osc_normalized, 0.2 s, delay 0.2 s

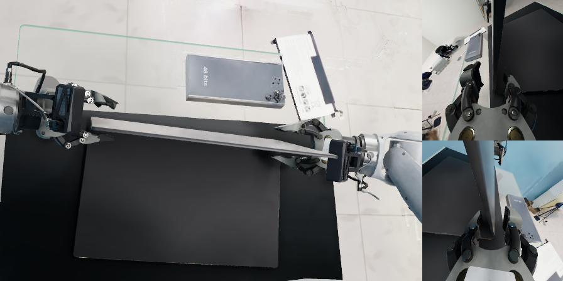R 380 -160 80, 17 96 -24, 93 -7 35, 46. L 405 145 80, 2 -97 -23, -93 7 -36, 45. Camera 140 205 865, 28 -28 -92, -4 -96 28

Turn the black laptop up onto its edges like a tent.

[0.000, 0.000, 0.000, 0.000, 0.000, 0.000, 1.00, -0.004, 0.000, -0.006, 0.003, 0.003, 0.001, 1.00]
